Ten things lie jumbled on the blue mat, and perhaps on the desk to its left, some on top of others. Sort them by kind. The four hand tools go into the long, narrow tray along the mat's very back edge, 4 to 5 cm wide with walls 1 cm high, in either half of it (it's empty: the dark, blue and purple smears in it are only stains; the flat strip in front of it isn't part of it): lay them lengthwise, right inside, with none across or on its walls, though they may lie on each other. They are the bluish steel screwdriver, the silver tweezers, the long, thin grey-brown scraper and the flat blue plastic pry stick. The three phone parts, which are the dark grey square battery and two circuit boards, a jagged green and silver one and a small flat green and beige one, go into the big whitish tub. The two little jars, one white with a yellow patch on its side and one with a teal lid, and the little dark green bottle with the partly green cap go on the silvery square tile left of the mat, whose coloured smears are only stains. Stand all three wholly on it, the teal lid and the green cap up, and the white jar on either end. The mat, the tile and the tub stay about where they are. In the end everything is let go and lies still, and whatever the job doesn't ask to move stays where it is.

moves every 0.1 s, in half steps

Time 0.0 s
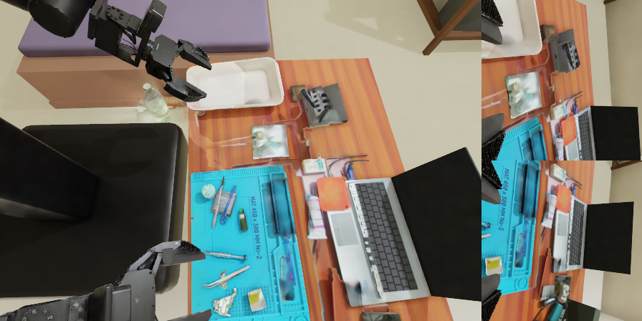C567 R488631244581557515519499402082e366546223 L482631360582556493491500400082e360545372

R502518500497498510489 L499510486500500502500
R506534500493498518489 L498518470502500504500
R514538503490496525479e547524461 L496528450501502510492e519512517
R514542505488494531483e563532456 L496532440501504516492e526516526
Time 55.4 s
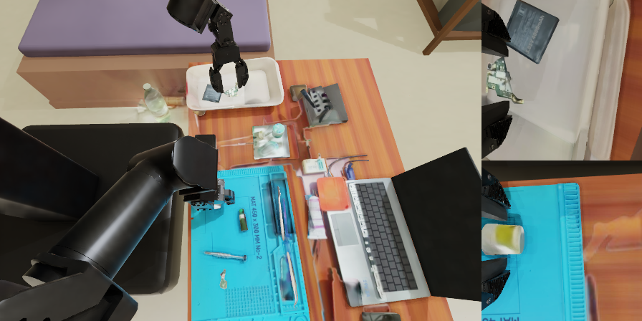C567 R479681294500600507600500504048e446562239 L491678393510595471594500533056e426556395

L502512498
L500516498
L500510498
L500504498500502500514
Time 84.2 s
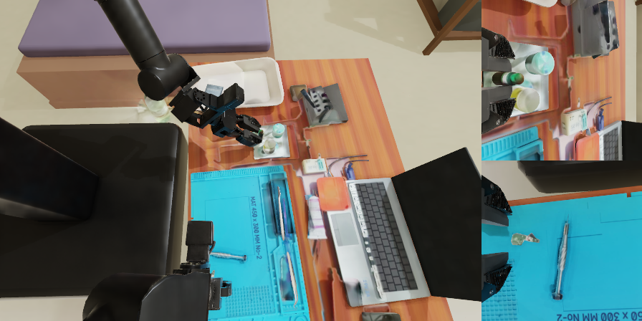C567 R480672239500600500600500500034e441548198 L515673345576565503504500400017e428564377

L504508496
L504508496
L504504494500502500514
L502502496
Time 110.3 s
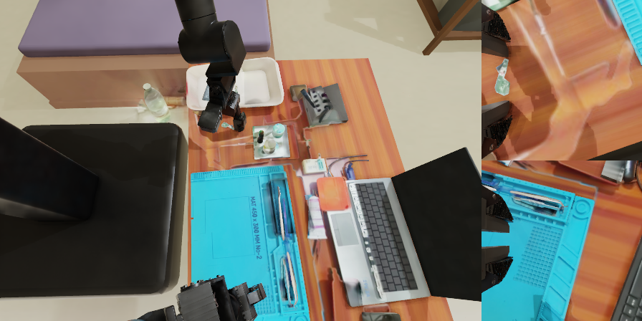C567 R503656236525597502409524465017e413559207 L487684359500600500404500529056e461543385

hold
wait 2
L504500500
L506498500
L504496500500500500494
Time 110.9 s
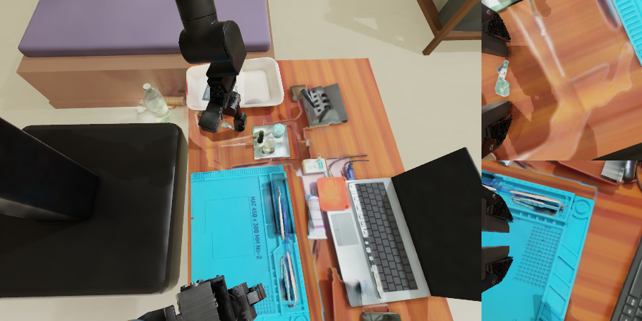C567 R503656236525597501409524465017e413559207 L488684359500600500404500530056e461543385

L502496500500500500494
L502496502500500500484
L504496504500500500486
L504498502500500500490
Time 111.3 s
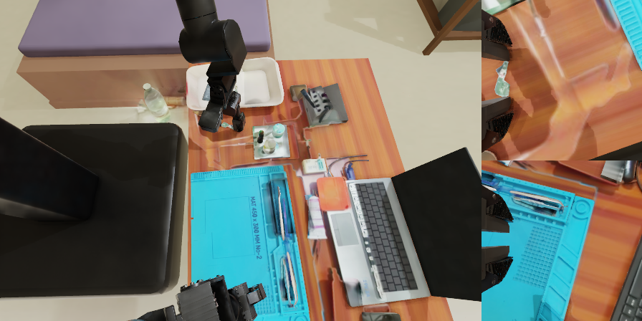C567 R503656236525597501409524465017e413559207 L488684359500600499404500530046e461543385

L502498502500500500493
L500498502502500500493
L500498502500500500493
L500496500
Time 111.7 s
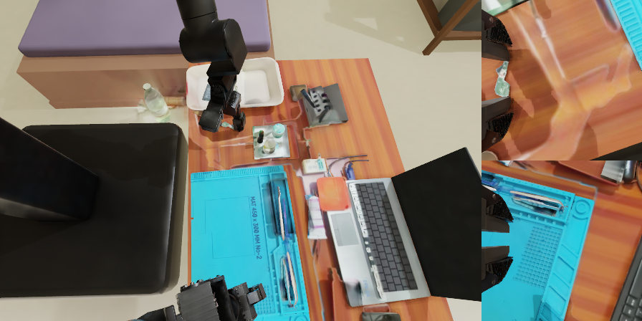C567 R503656236525597501409524465017e413559207 L488683359500600499404500530046e461542385

L500492500
L500482500
L500474502
L500460504
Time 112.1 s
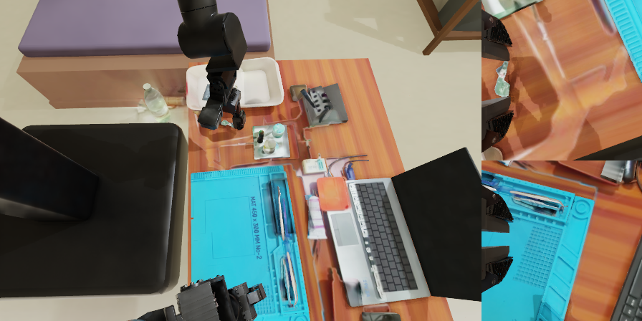C567 R503656236525597501409524465017e413559207 L488679359500600499404500530046e462540388

L500448502
L502466502
L502488500
L496500504
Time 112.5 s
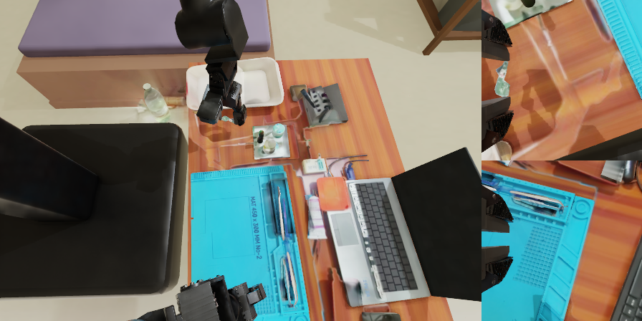C567 R503656236525597501409524465017e413559207 L488674359500600499405500530046e463535392

L496500502
L496500502
hold
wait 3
L502482504502496500490
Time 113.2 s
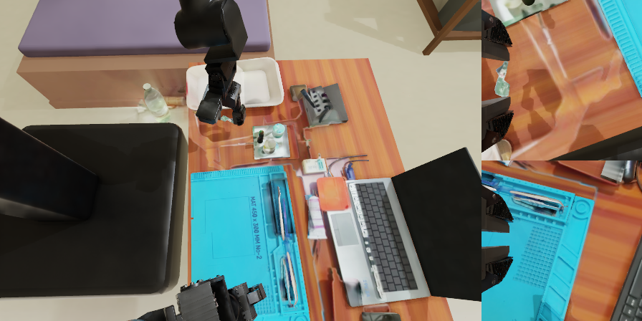C567 R503656236525597501409524465017e413559207 L488673359500600500404500529046e463535393

L502464506502494500490
L512448523500486500504
L519440537498478500500
L528454556500474498490
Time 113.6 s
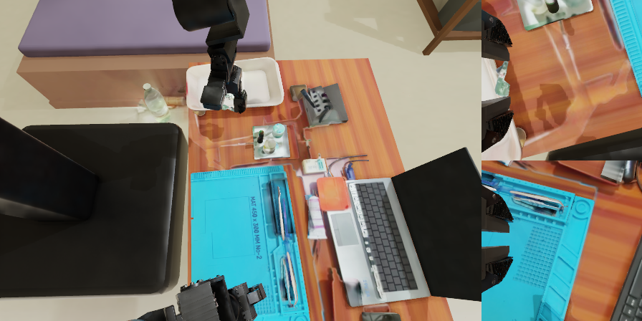C567 R503656236525597501409524465017e413559207 L489664365499600500402499518046e462529400

L528470558498476498490
L526484562500478498504
L527492566500478498500
L527496564500478500490
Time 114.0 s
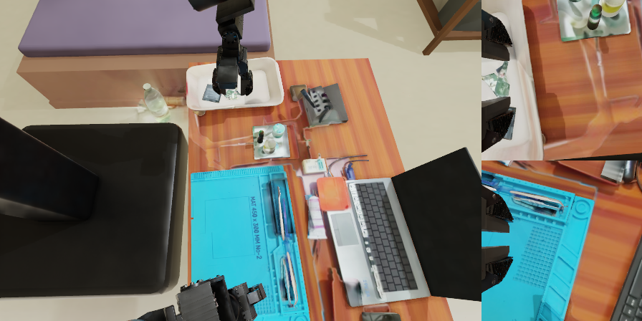C567 R503656236525597501409524465017e413559207 L494661378500600500400500503046e459526406

L525498568500476500490
L523500566500476498504e477506516
L523502568500476500500e477508514
L521506566500478500490
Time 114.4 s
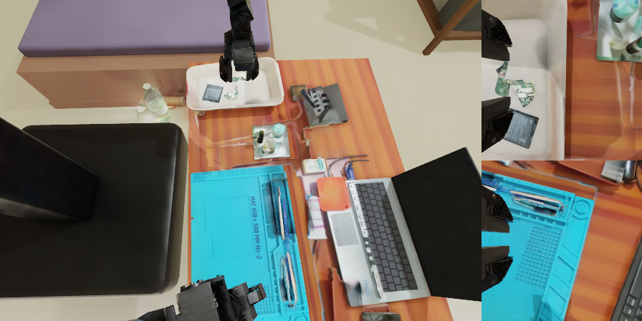C567 R503656236525597501409524465017e413559207 L498661391499600500401499486046e456526408

L523508566500478498490
L520518564500476500504
L520528562500476500500
L514544533500480500490
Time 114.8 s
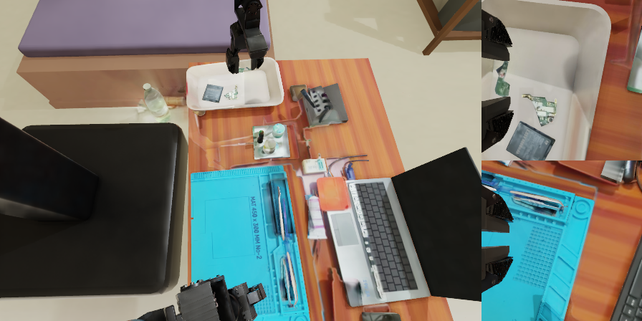C567 R503656236525597501409524465017e413559207 L503665404500600500405500470046e455530406

L503550510500484500490
L496548496498488500504
L496528498500492500500
L498522500500496500490
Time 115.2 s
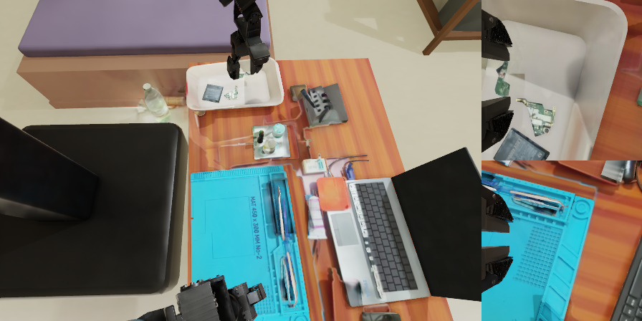C567 R503656236525597501409524465017e413559207 L503672405500600500407500463046e456537399

L502522496
L498524498500498500504
L496522498
L498518496500500500490
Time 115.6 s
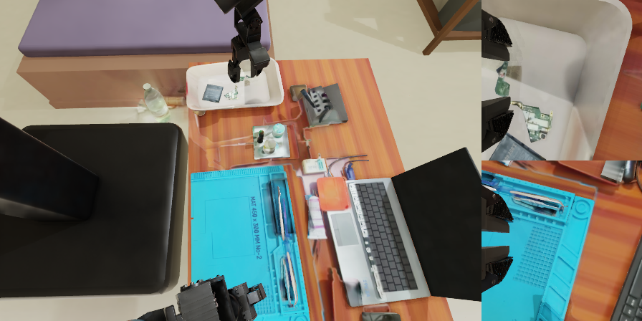C567 R503656236525597501409524465017e413559207 L503676405500600500407500463046e456541394

L498512496
L498510496498500500504
L500514498
L498516500500500500490
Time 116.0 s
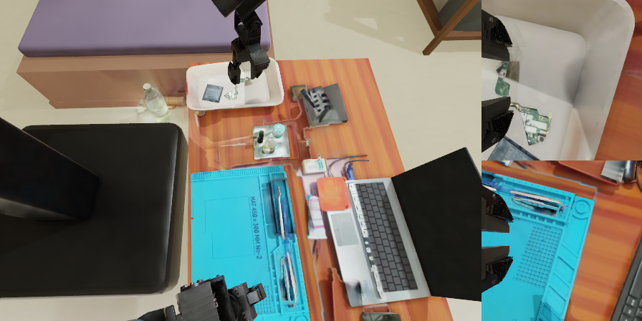C567 R503656236525597501409524465017e413559207 L503679405500600500407500463046e456544391

L498512498
L498506498500500500514
L498502498500500500512
L498502498500500500510
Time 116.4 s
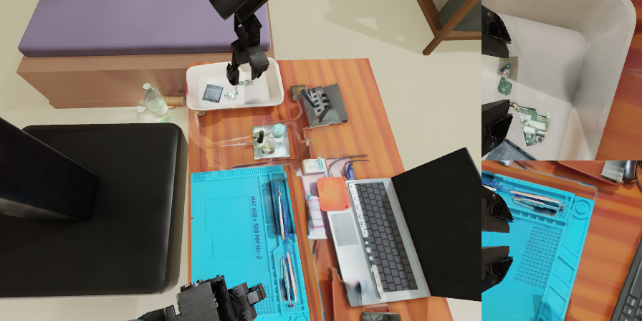C567 R503656236525597501409524465017e413559207 L503680404500600500407500463055e456545389

hold
hold
hold
hold
L500480498
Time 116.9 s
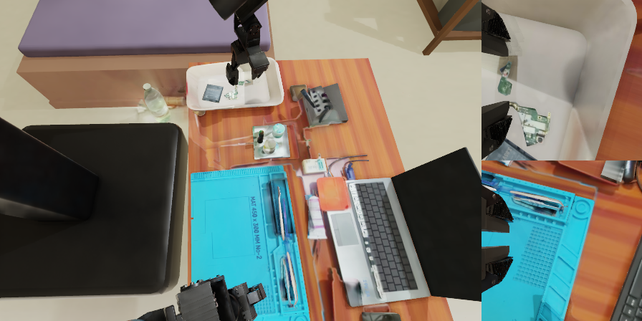C567 R503656236525597501409524465017e413559207 L502679404500600500407500463057e455544391

L500460498
L495446484500492496500
L485446463500488494500
L472452442496488494500
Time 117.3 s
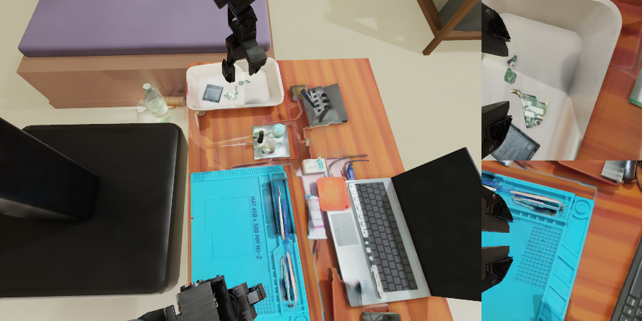C567 R503656236525597501409524465017e413559207 L500670400503600501409503458057e454534404

L476454442496488494500
L472456446498486494500
L474456444498486494500
L472458444496488494500
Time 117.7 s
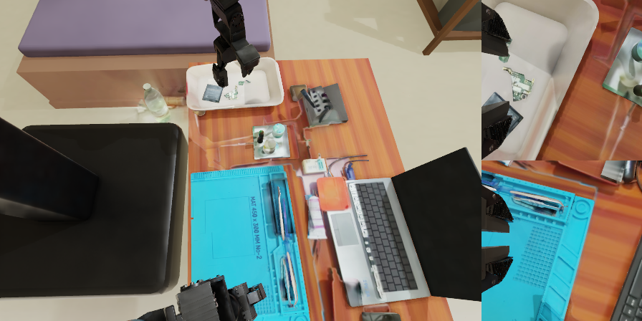C567 R503656236525597501409524465017e413559207 L494662389508600501414507449057e450529411

L474458444496488494500
L470464450498490496500
L471466452498492498500e479502513
L482480473e483504507
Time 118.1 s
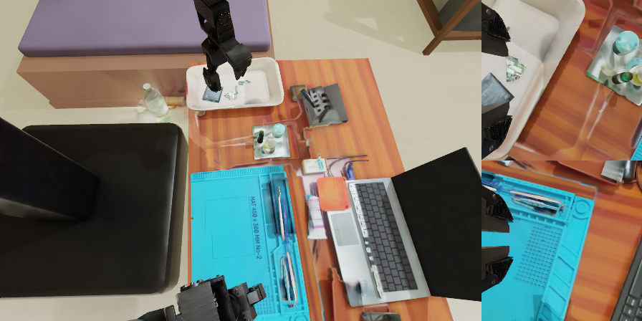C567 R503656236525597501409524465017e413559207 L489655379511599501418509444057e446527414

L493494489
hold
hold
hold
